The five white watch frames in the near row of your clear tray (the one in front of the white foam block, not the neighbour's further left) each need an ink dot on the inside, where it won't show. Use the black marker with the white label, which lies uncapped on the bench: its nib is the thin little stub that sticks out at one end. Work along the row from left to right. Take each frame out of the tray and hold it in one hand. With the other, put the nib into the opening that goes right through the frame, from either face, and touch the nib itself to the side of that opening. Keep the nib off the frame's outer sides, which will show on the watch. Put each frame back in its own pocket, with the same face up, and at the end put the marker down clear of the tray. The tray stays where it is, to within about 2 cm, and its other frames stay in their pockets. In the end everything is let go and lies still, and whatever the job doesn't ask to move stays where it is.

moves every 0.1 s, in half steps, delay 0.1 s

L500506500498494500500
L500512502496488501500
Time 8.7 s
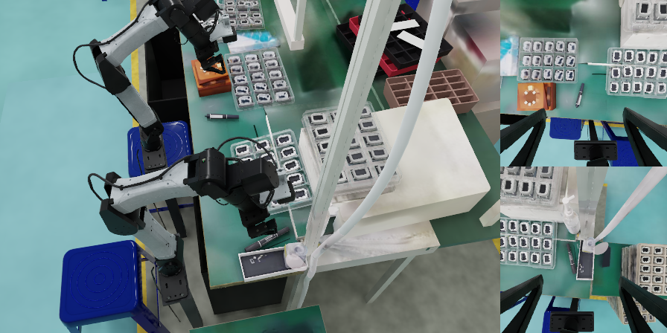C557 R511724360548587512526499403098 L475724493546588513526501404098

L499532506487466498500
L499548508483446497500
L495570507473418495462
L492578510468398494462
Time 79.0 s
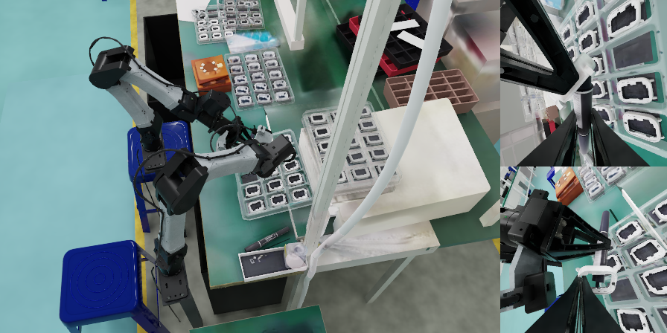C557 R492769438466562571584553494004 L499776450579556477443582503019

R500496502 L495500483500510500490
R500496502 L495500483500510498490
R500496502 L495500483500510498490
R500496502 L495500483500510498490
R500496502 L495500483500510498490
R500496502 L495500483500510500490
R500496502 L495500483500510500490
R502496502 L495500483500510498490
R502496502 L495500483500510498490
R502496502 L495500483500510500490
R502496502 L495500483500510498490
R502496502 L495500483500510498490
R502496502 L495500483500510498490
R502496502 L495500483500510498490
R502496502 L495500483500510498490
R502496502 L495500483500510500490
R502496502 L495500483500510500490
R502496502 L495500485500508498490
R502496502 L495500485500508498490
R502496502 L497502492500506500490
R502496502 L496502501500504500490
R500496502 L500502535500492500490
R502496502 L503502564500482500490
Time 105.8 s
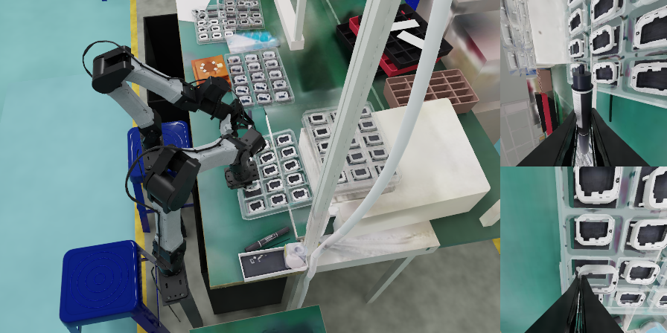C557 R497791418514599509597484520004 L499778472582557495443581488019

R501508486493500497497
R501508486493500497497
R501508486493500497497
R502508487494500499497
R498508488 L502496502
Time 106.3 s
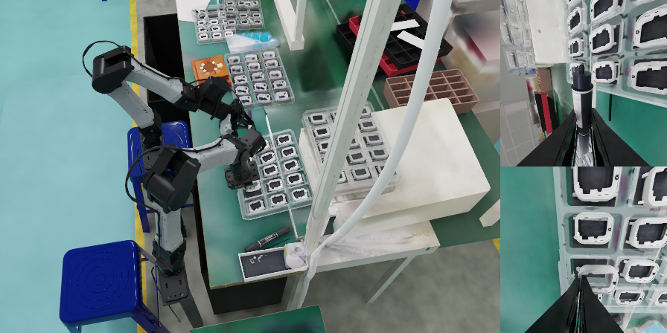C557 R497791418516598508596483520004 L499778472582557496443581487019

R496508491
R496508491 L502496500
R496508491
R496514491
R496520491492500503497 L502496500
R496522489492500503497 L502496498
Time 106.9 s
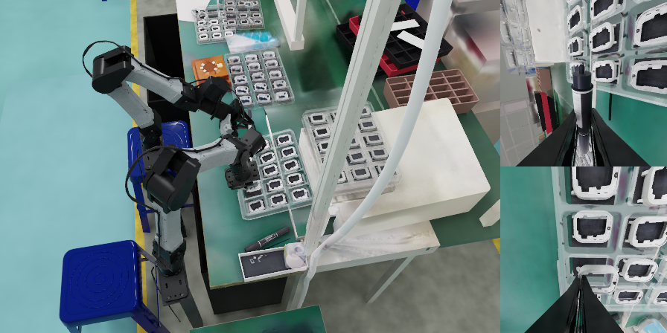C557 R497791418516598507596483521004 L499778472582557496443581487019

R496526489493500505497 L502496498
R494524491493500505497 L502496500
R494522491493500505497 L502496498
R497524492494500503497 L502496498
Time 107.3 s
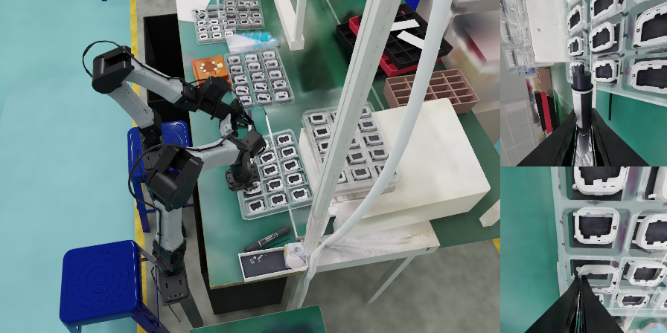C557 R497794417514599504597485521004 L499778472582557496443581487019

R499522494 L502496498
R499522492494500503497 L502496498
R496526489493500505497 L502496498
R496528489492500503497 L502496498
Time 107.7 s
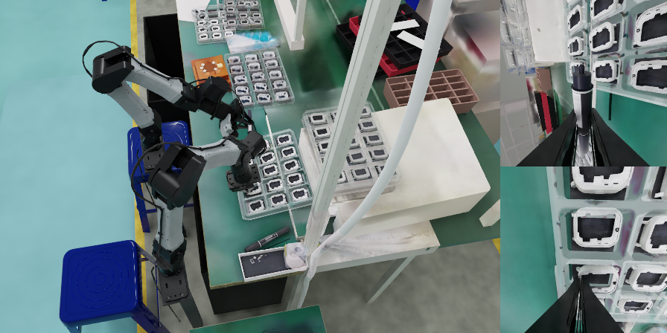C557 R498796417514599504597486521004 L499778472582557496443581487019

R496522491492500503497 L502496498
R494522489492500503497 L502496498
R494524487493500505497
R491526485491500506497
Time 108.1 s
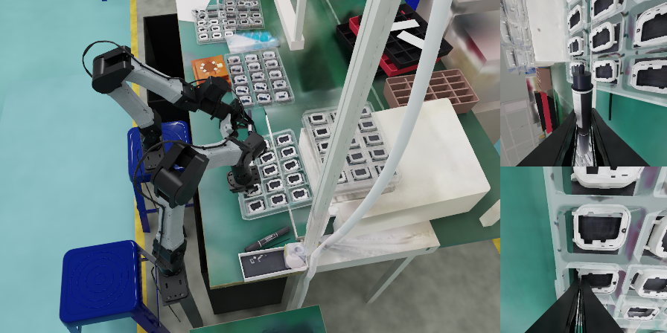C557 R498798417514599503597486521004 L499778472582557497443581487019

R500500500500500500498
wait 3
R500502500500500500514
R500502500500500500508
hold
hold
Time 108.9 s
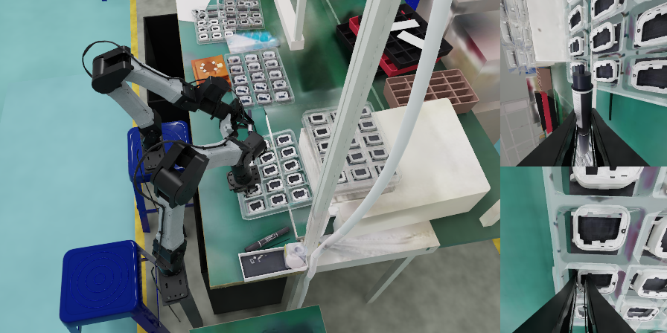C557 R498798417514599503597486521013 L499778472582557497443581487019

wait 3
R503480504506500497500
R508458509511500492500
R510438510516500487500
R513422514521500484500
